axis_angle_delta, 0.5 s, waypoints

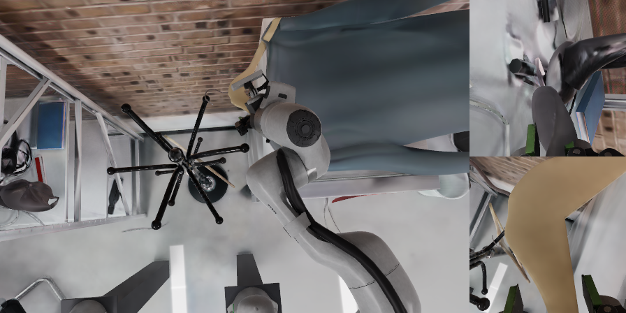R 632 -331 1528, 36 22 -91, 51 -86 -1, 57. L 483 705 1109, 87 -11 -49, 47 -15 87, 23. Camera 380 -268 2419, 15 -1 -99, -7 -100 0

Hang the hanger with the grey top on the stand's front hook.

right position: 0.0 -0.2 0.3; rotation: -0.47 -0.84 -0.28 0.4; gripper: 0.0
left position: 0.5 0.1 -1.2; rotation: -0.06 -0.99 0.13 0.5; gripper: 4.7
